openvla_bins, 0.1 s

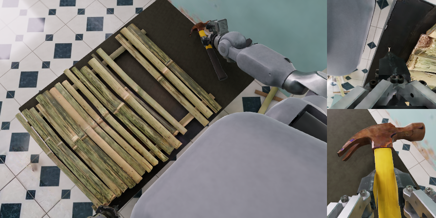R 192 -339 1229, -21 -35 91, 94 -33 9, 25. L -185 388 1031, 12 7 99, -87 -47 14, 0. Camera 1127, 0 -28 -96

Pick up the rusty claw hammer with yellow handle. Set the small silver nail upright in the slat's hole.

126 128 119 127 128 128 0 127 126 124 128 128 128 0
